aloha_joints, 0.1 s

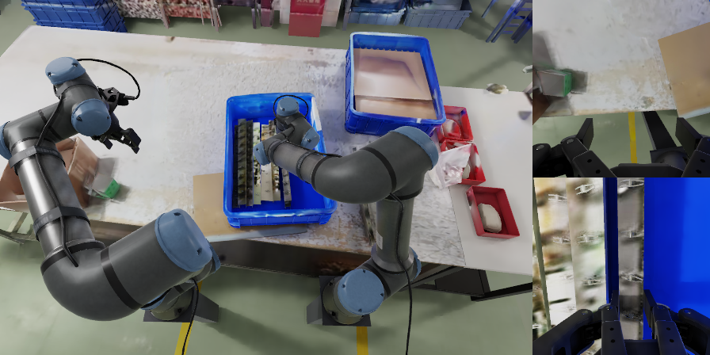R joints -57 -116 -102 -52 90 28, 570 -99 56, 0 0 -100, 6 -100 0, 29. L joints -54 -77 -100 -93 90 44, 398 430 346, 0 0 -100, -17 -99 0, 87. Camera -125 -50 1085, 50 2 -87, 2 -100 -1
[-0.950, -1.344, -1.746, -1.619, 1.575, 0.776, 1.00, -1.003, -2.019, -1.780, -0.915, 1.572, 0.492, 0.33]

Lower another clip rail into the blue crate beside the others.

[-0.950, -1.344, -1.746, -1.619, 1.575, 0.776, 1.00, -1.007, -1.939, -1.725, -1.049, 1.573, 0.489, 0.32]
